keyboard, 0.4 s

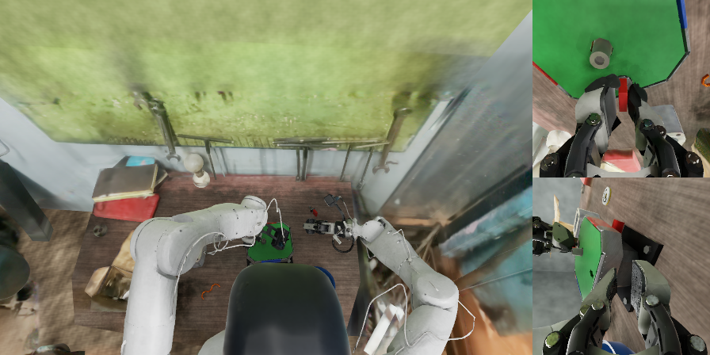R 177 1115 413, -91 34 22, 40 84 36, 14. L -26 1089 344, 1 100 0, -33 1 -94, 8. Camera 1211, 2 87 49, 100 -2 0

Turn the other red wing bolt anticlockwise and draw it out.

R> a16 r13 s19 k11 q3 j10 x1 L> q24 x8
